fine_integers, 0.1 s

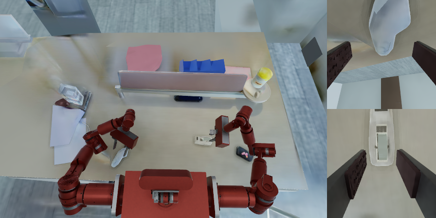R 323 -282 110, 1 21 -98, 100 -9 -1, 36. L 239 286 75, -50 31 -81, -52 -85 0, 75. Camera 16 3 1213, 41 1 -91, 2 -100 -1
32297,-28225,10984,-22062,-20048,-2315,3582,23859,28642,7453,-27268,7665,8910,7492

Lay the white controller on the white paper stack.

32288,-28231,10978,-22085,-20030,-2325,3552,22674,28949,5188,-27425,7325,8951,7399
